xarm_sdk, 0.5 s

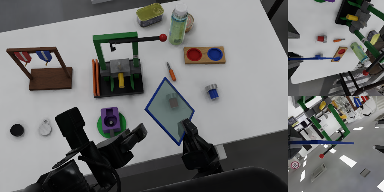R 352 -118 141, 90 29 33, -8 -64 77, 5. L 324 25 238, 56 -59 -58, -4 -72 69, 42. Camera 136 32 900, 39 -6 -92, -16 -99 0
right.set_servo_cartesian([351.7, -117.6, 141.0, 66.4, -33.3, 121.2])
right.set_gripper_position(41)
left.set_servo_cartesian([324.2, 24.8, 237.7, 130.3, -25.3, 23.3])
left.set_gripper_position(332)

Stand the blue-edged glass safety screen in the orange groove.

right.set_servo_cartesian([361.8, -84.9, 150.9, 61.4, -34.9, 128.3])
right.set_gripper_position(0)
left.set_servo_cartesian([324.6, 19.5, 241.0, 130.2, -24.9, 22.6])
left.set_gripper_position(328)
